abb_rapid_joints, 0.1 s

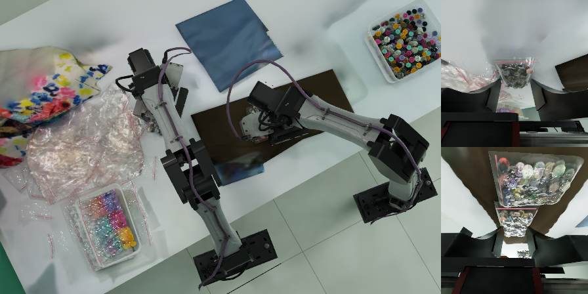R joints 38 112 79 -56 0 -49, 283 -43 32, 1 0 -100, 100 -4 1, 50. L joints 5 134 109 -67 0 41, 414 287 14, -3 0 -100, -59 -81 2, 70. Camera 126 217 1365, 12 -4 -99, -36 -93 0
T_ROB_R: MoveAbsJ [37.9,112.4,79.1,-56.2,0.4,-49.5], vmax, fine, tool0;
T_ROB_R: g_MoveTo 50.4;
T_ROB_L: MoveAbsJ [4.9,134.1,109.1,-66.7,0.2,40.8], vmax, fine, tool0;
T_ROB_L: g_MoveTo 70.5;

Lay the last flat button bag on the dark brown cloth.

T_ROB_R: MoveAbsJ [38.4,113.2,77.6,-54.5,0.3,-49.5], vmax, fine, tool0;
T_ROB_R: g_MoveTo 62.9;
T_ROB_L: MoveAbsJ [5.0,134.0,107.1,-64.0,0.7,40.4], vmax, fine, tool0;
T_ROB_L: g_MoveTo 55.9;
